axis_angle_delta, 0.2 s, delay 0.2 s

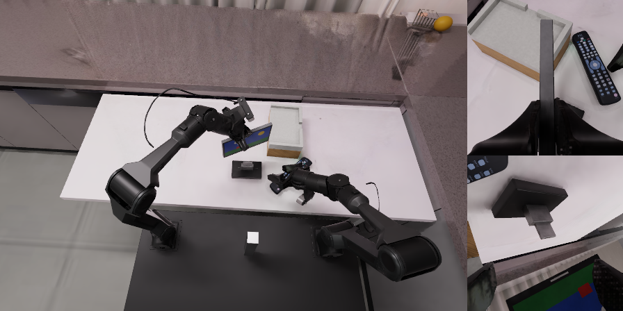R 199 -104 137, 43 70 -57, -61 69 39, 79. L 289 13 258, 33 -57 -76, -90 -44 -6, 12. Camera -181 37 947, 48 2 -88, 5 -100 0

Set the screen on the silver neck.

right position: 0.0 0.0 0.0; gripper: 8.0
left position: -2.0 -0.8 -2.9; rotation: 0.08 0.13 -0.99 21.0; gripper: 0.0
